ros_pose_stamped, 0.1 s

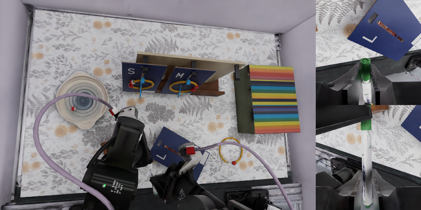R 165 125 183, 39 53 -76, 6 -83 -55, 11. L 237 152 168, 18 -40 -90, 23 -87 43, 11. Camera 315 218 702, 12 -19 -97, -1 -98 19
right_pose: {position: {x: 0.1647, y: 0.1250, z: 0.1834}, orientation: {x: -0.937, y: 0.028, z: -0.197, w: 0.287}}
right_gripper: {position: 0.0114}
left_pose: {position: {x: 0.2373, y: 0.1524, z: 0.1685}, orientation: {x: 0.966, y: 0.134, z: 0.063, w: 0.214}}
left_gripper: {position: 0.0114}

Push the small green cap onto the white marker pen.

right_pose: {position: {x: 0.1678, y: 0.1244, z: 0.1839}, orientation: {x: -0.936, y: 0.029, z: -0.204, w: 0.287}}
right_gripper: {position: 0.0000}
left_pose: {position: {x: 0.2297, y: 0.1493, z: 0.1705}, orientation: {x: 0.965, y: 0.133, z: 0.059, w: 0.217}}
left_gripper: {position: 0.0000}
